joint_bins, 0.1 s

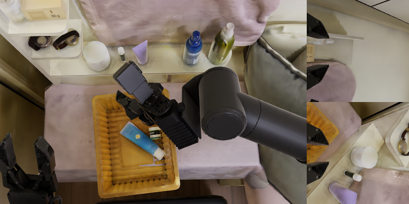R joints -43 -29 59 -119 -88 58 -52, 410 66 157, 49 44 -75, 69 -72 3, 34. L joints 32 33 -13 -99 -18 -77 46, 255 244 345, 68 -8 72, -12 -99 0, 55. Camera 165 -4 950, 25 1 -97, -2 -100 -2

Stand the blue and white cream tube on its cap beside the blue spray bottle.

109 139 134 151 97 150 116 130 128 128 128 128 128 128 128 128
